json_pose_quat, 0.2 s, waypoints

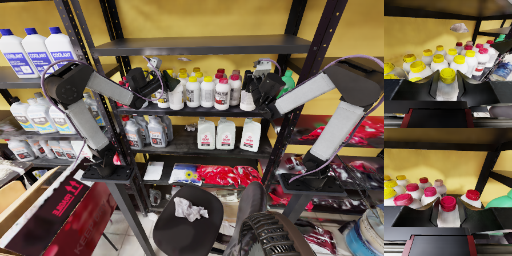R 379 -209 159, 96 4 29, 3 -100 3, 47. L 377 160 156, 75 -62 23, -64 -77 -1, 47. Camera -416 -8 443, 80 9 -59, 9 -100 -3
{"right": {"position": [0.379, -0.209, 0.159], "rotation": [0.004, -0.595, -0.021, -0.803], "gripper": 0.047}, "left": {"position": [0.377, 0.160, 0.156], "rotation": [0.264, 0.583, -0.215, 0.738], "gripper": 0.047}}

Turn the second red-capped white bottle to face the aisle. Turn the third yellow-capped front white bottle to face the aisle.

{"right": {"position": [0.368, -0.217, 0.179], "rotation": [0.017, -0.563, 0.013, -0.826], "gripper": 0.033}, "left": {"position": [0.365, 0.157, 0.182], "rotation": [0.291, 0.535, -0.220, 0.762], "gripper": 0.033}}
